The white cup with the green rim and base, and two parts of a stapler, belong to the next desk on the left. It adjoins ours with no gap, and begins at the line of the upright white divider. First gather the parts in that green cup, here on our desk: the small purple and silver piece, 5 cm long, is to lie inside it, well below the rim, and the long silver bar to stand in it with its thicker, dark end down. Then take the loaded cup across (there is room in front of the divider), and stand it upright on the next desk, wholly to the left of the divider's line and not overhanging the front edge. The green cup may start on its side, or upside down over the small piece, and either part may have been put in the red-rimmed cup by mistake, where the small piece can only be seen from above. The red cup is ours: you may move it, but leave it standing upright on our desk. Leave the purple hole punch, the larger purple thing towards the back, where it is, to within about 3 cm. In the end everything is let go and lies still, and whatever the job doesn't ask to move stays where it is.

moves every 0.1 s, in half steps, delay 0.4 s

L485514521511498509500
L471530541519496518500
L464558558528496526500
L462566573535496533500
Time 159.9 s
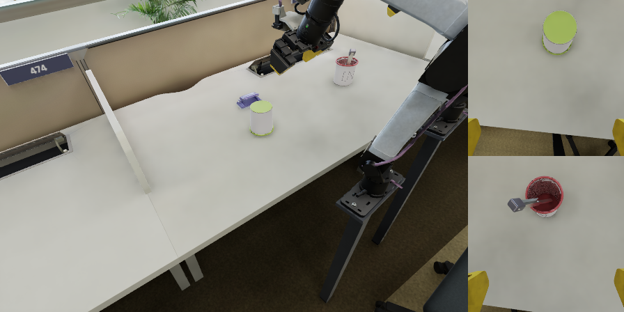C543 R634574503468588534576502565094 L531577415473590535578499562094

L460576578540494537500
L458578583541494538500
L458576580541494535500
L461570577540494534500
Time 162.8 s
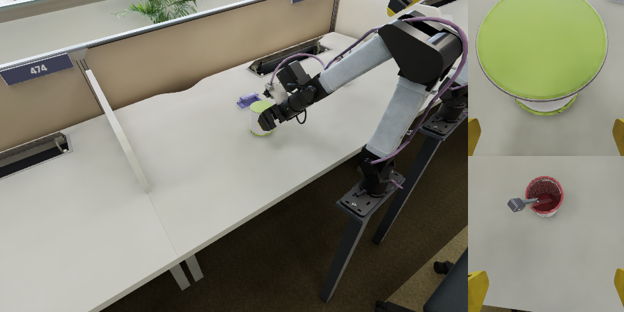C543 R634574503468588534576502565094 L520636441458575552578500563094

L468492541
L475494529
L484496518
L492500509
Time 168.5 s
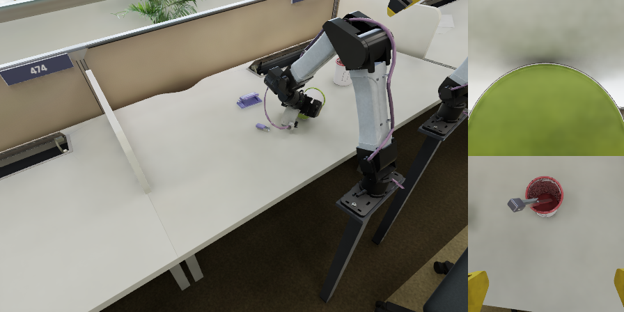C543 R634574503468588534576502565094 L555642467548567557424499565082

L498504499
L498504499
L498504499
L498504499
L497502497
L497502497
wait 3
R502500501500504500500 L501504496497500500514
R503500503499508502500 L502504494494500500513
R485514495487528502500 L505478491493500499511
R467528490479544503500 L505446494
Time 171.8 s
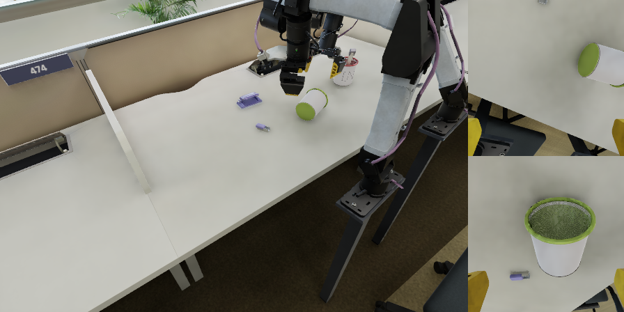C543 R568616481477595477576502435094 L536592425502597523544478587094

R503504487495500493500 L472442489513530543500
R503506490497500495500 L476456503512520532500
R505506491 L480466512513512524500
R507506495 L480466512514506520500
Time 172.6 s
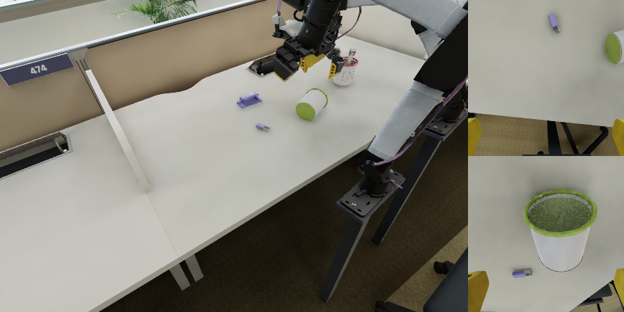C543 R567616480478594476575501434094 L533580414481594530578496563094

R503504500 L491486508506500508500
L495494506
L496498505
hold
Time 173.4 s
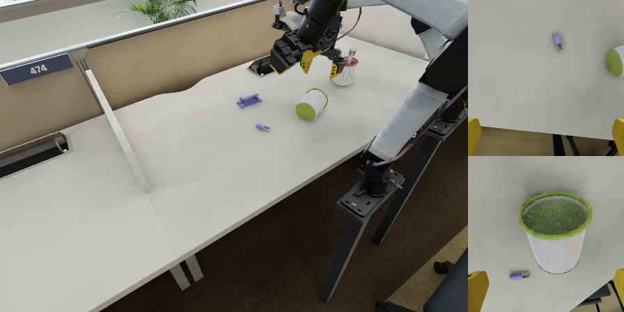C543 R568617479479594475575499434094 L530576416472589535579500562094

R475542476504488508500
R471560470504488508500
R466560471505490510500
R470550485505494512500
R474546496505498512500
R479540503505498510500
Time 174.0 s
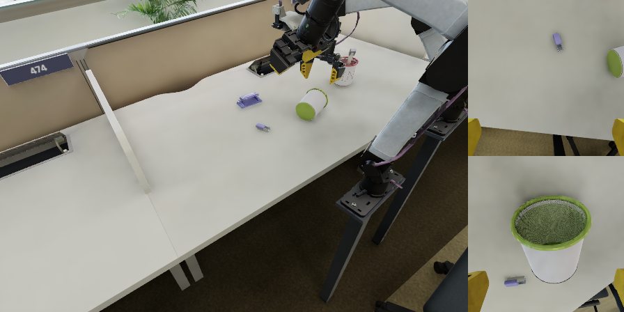C543 R568624476482595473576496436094 L530576416472589535579500562094

R478534505505500510500
R485536503502500507500
R493546499500500503500
R496534499
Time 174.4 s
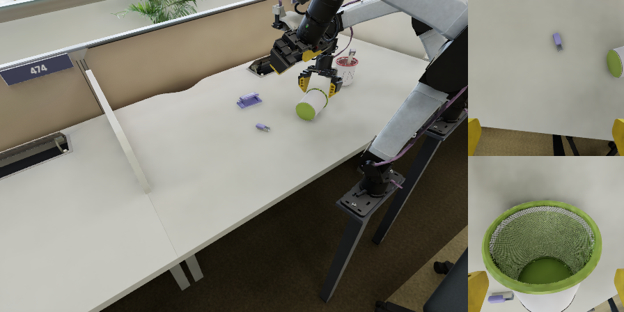C543 R567634473482595473578497438094 L530576416472589535578500562094

R492520501
R489508501
R489504501
R492502501
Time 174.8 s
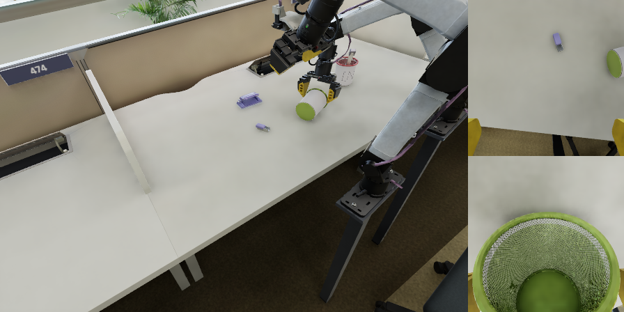C543 R567639473481595473578498438094 L530576416472589535578499562094

R493504499
R493504499
R496502499
hold
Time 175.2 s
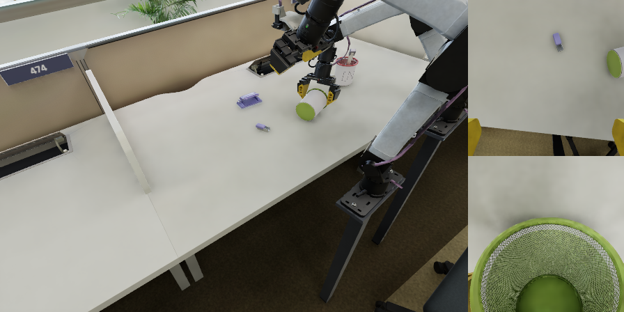C543 R566640473480594474578499438094 L530576416472589535578499562094

R496498499
hold
hold
hold
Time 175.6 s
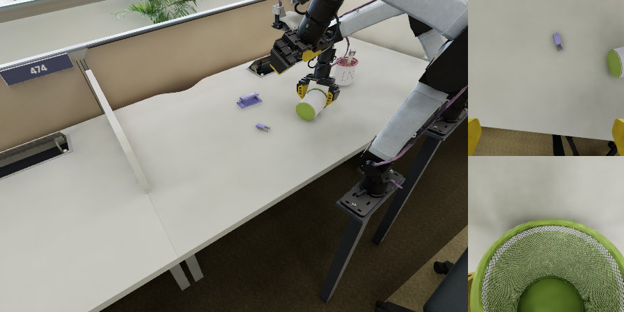C543 R566641473480594474578499438094 L530576416472589535578499562094

R499496502
R499496502
hold
hold
R499496502
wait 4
R504500498500500497468
R508500496498500496468
R514472499501498493475
R520444498501498490475
R512412508521486494475
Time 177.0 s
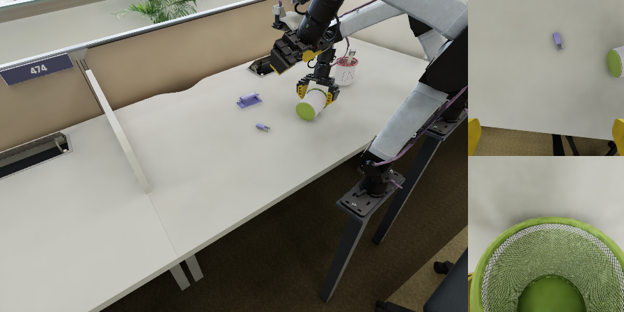C543 R565640473480594474578499438087 L531577415473589535578499562094

R508394515537476497490
R503404515561462499490
R497412519577450502490
R496426520587448503490
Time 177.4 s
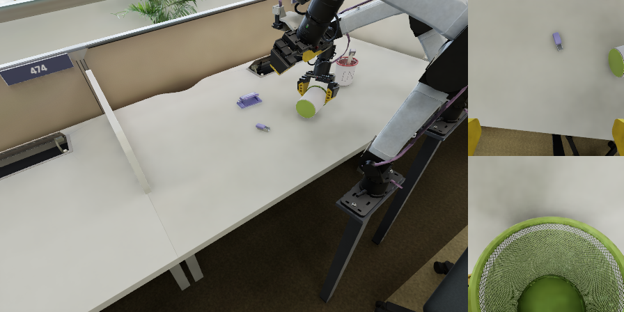C543 R565634473481595474579499438087 L531577415473589535578499562094

R492434528591448501490
R489442535594452501490
R489450538597454501490
R486450538598458499490
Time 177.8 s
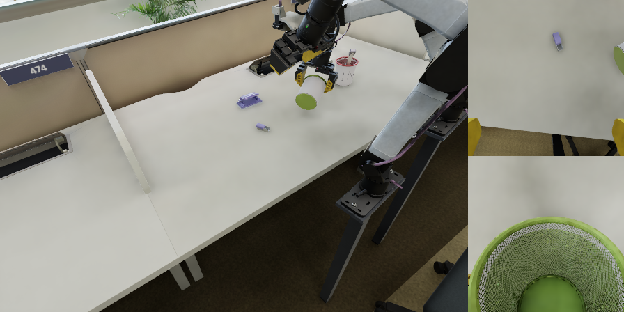C543 R562624472483599498590515459087 L531577415473589535578499562094

R483444538599462501490
R476438537601466502490
R473436538601470505490
R476440535601476505490
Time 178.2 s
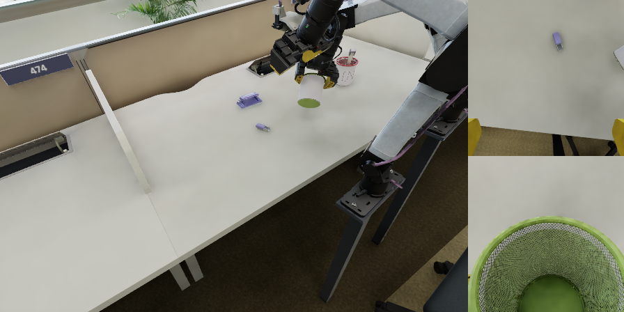C543 R561622472482593532597522492087 L531577415473589535578499562094

R477442530601482505490
R481456526590488506490
R482468521580494508490
R489492519559500508490
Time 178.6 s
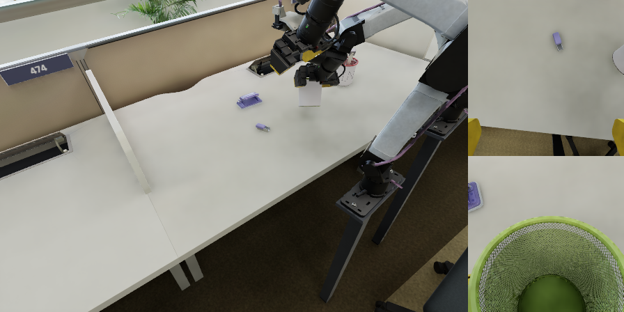C543 R558622472475574562597515521087 L531577415473589535578499562094

R493518518543504508490
R501540514529504503490
R508548512520504498490
R508524509514506502490
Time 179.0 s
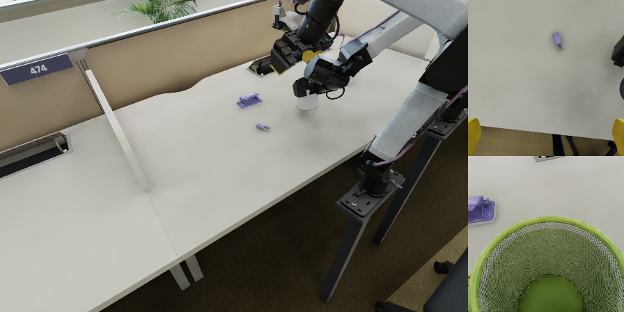C543 R556623473468550581594504535087 L531577415473589535578499562094

R505502510513506503490
R508500506510504501490
R509500508510504501490
R509500508508504499490
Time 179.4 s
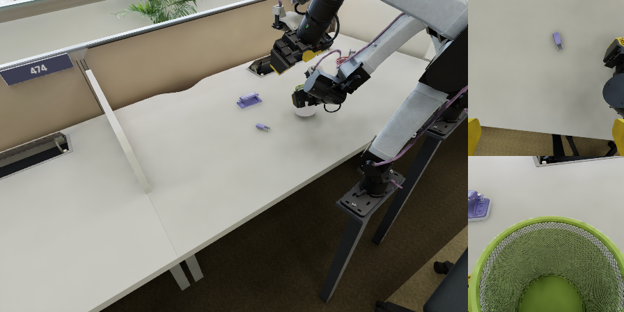C543 R556631473468543584594500535087 L531577415473589535578499562094

R510500506508504499490
R510500506508504499490
R509500505507502498490
R505498504
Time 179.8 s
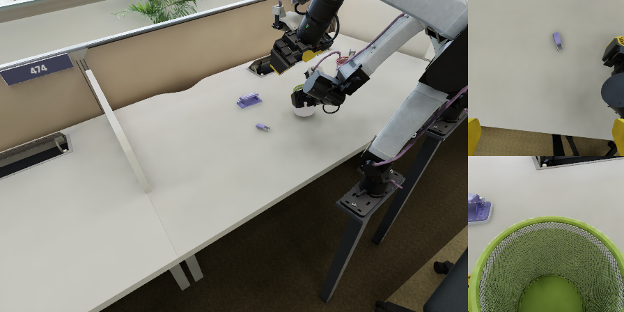C543 R556631474468542585594501535087 L531577415473589535578499562094

hold
hold
hold
R503500500500502500514
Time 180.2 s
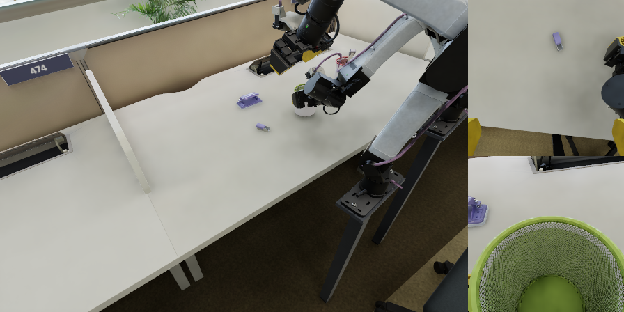C543 R557631474469540586594500534087 L531577415473589535578499562094

R506502502500504500508
R518504479500504500507
R530510455498504499500
R541500430498504496500
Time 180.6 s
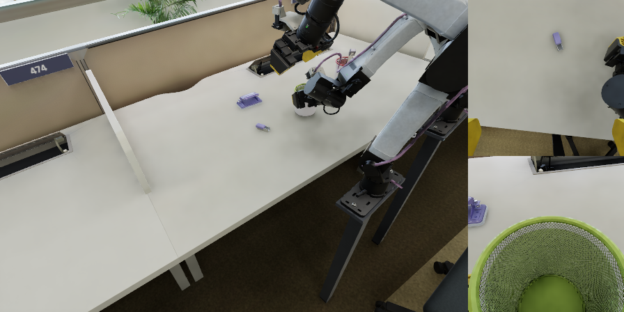C543 R557631474469539587594499534088 L531577415473589535578499562094

R550488419498504493500
R553452416495502493500
R551416415493500496500
R570394465481492494500
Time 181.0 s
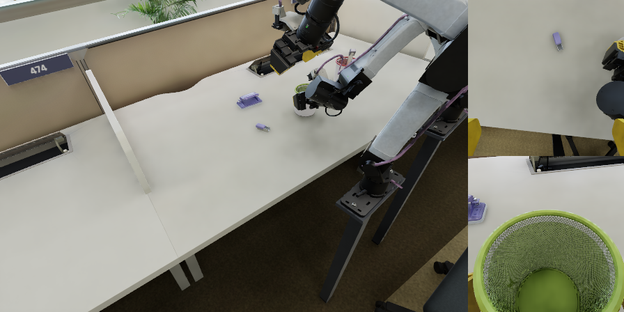C543 R559632469470539587594497534093 L531577415473589535578499562094

R588384517472484492500
R614394563466482484500 L495496503502500501500
R619414580463480476500 L489492507505498504500
R612434572461474472500 L479508522512492513500
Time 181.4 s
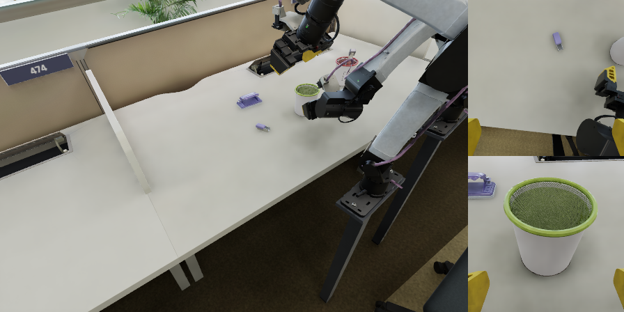C543 R565626454468541585592493538093 L531577415473589535578499562094

R611448561459468468500 L470522535520488522500
R615450553459464468500 L470552548529480530490
R614450548458460469500 L468562559536476538490
R614450542457458471500 L466568565543472545462
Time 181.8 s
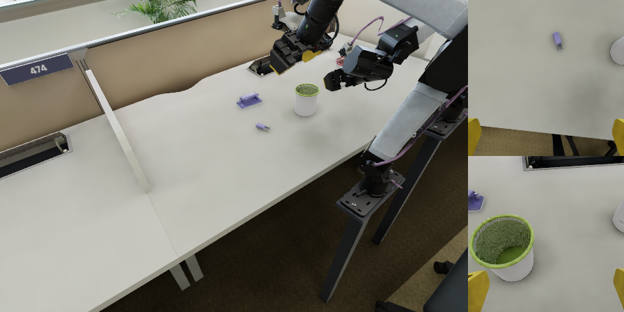C543 R584607467466554577590496543093 L530577416472589536578499563094

R611444536455456472500 L458566572548470549468
R602430534454454480500 L455564575552468550483
R600424530455454485500 L454556576557468551500
R596426526459456489500 L455550577559468551500
